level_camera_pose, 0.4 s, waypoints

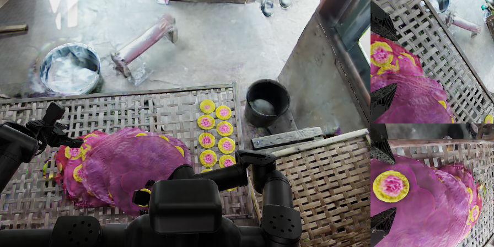R -200 1227 138, -57 80 18, 19 -8 98, 88. L -474 1123 385, 25 91 34, 81 0 -58, 87. Camera 1283, -2 93 36, 100 2 0
R450807284443580518519492598088 L382781346525591534581500442087

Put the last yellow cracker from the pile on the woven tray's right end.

R450814285443580518519492598088 L381781346525591534581500442088
